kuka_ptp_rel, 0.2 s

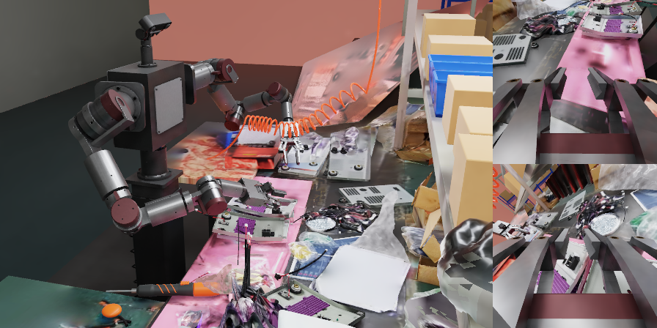R joints 127 -65 -118 -81 70 40 4, 486 -51 112, 49 78 -38, 58 -62 -53, 25. L joints 80 58 -101 -98 -77 78 51, 401 368 95, 31 -73 -60, -92 -39 0, 37. Camera 937 -1679 855, -32 88 -34, 94 34 0

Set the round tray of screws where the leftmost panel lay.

R: PTP_REL {A1 10.47, A2 -4.64, A3 -2.17, A4 6.33, A5 -13.15, A6 9.77, A7 4.73}
R: GRIP(26.3)
L: GRIP(37.7)
